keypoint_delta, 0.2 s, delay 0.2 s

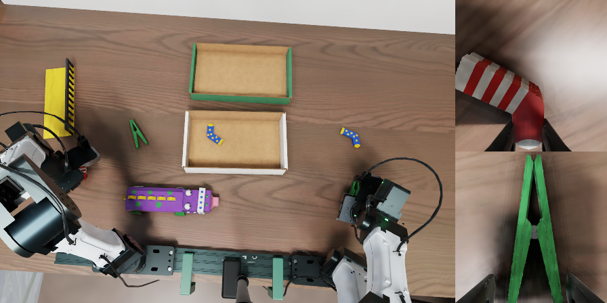R 348 910 147, 9 92 39, 97 1 -25, 48. L -409 906 212, 1 100 -1, 71 -1 -70, 18. Camera 925, 1 95 31, 100 -1 0

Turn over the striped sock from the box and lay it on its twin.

R501500498497498504506498503 L500500500487501513513500488
